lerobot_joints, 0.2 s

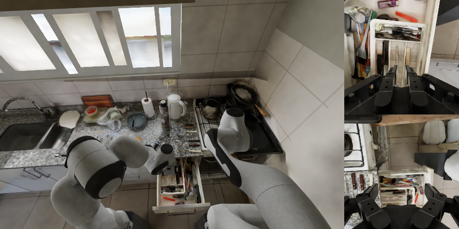R joints 0 -40 1 -154 0 112 44, 323 -302 499, -4 -2 -100, -100 -2 4, 85. L joints -36 12 -8 -150 6 161 78, 310 4 241, 0 1 -100, -14 99 1, 16. Camera -67 -49 1268, 67 3 -75, 1 -100 -3
{"right_j1.pos": 0.2, "right_j2.pos": -39.5, "right_j3.pos": 0.9, "right_j4.pos": -153.8, "right_j5.pos": -0.4, "right_j6.pos": 111.7, "right_j7.pos": 44.5, "right_grip.pos": 100, "left_j1.pos": -35.6, "left_j2.pos": 12.3, "left_j3.pos": -7.7, "left_j4.pos": -149.8, "left_j5.pos": 6.4, "left_j6.pos": 161.5, "left_j7.pos": 77.8, "left_grip.pos": 19}

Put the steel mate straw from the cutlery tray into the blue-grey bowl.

{"right_j1.pos": 0.2, "right_j2.pos": -39.5, "right_j3.pos": 0.9, "right_j4.pos": -153.8, "right_j5.pos": -0.4, "right_j6.pos": 111.7, "right_j7.pos": 44.5, "right_grip.pos": 100, "left_j1.pos": -38.5, "left_j2.pos": 23.6, "left_j3.pos": -4.5, "left_j4.pos": -145.4, "left_j5.pos": 9.5, "left_j6.pos": 168.6, "left_j7.pos": 73.6, "left_grip.pos": 19}
